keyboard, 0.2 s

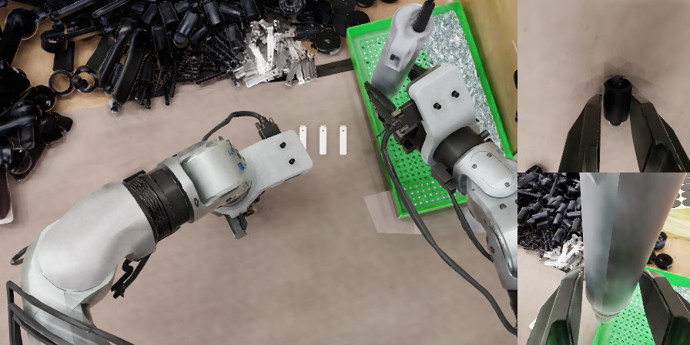R 97 721 267, -52 32 79, 84 2 55, 38. L -66 831 158, 9 100 3, 46 -2 -89, 19. Camera 852, -6 97 22, 100 6 0

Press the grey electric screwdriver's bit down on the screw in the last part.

R> f1 x37 L> f1 x19
